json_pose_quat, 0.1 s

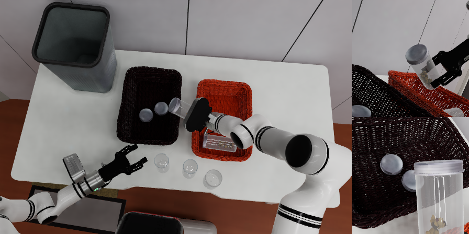R 457 -79 148, 39 37 -84, 90 -34 27, 51. L 307 99 138, 64 -77 -8, -69 -61 39, 60. Camera 111 -47 1110, 33 4 -94, 11 -99 0
{"right": {"position": [0.457, -0.079, 0.148], "rotation": [0.031, -0.771, -0.573, -0.277], "gripper": 0.051}, "left": {"position": [0.307, 0.099, 0.138], "rotation": [0.406, 0.713, -0.173, 0.545], "gripper": 0.060}}

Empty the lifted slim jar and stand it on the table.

{"right": {"position": [0.446, -0.045, 0.156], "rotation": [0.054, -0.770, -0.564, -0.295], "gripper": 0.034}, "left": {"position": [0.334, 0.091, 0.157], "rotation": [0.434, 0.709, -0.101, 0.547], "gripper": 0.062}}
